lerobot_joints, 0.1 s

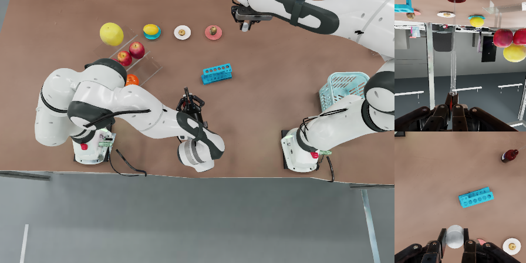R joints 42 -10 -1 -114 1 103 -139, 373 -184 395, 1 1 -100, -2 100 1, 28. L joints -87 37 -20 -111 74 62 26, 160 45 231, 96 28 8, -28 96 -4, 5. Camera -280 -21 1177, 26 1 -96, 4 -100 0
{"right_j1.pos": 41.9, "right_j2.pos": -10.2, "right_j3.pos": -0.6, "right_j4.pos": -113.8, "right_j5.pos": 0.9, "right_j6.pos": 103.4, "right_j7.pos": -139.5, "right_grip.pos": 31, "left_j1.pos": -87.3, "left_j2.pos": 37.0, "left_j3.pos": -19.8, "left_j4.pos": -111.1, "left_j5.pos": 73.8, "left_j6.pos": 62.0, "left_j7.pos": 25.7, "left_grip.pos": 5}

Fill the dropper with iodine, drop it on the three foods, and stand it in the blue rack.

{"right_j1.pos": 41.9, "right_j2.pos": -10.2, "right_j3.pos": -0.6, "right_j4.pos": -113.8, "right_j5.pos": 0.9, "right_j6.pos": 103.4, "right_j7.pos": -139.5, "right_grip.pos": 0, "left_j1.pos": -86.3, "left_j2.pos": 31.3, "left_j3.pos": -20.3, "left_j4.pos": -113.7, "left_j5.pos": 74.5, "left_j6.pos": 62.5, "left_j7.pos": 29.7, "left_grip.pos": 0}
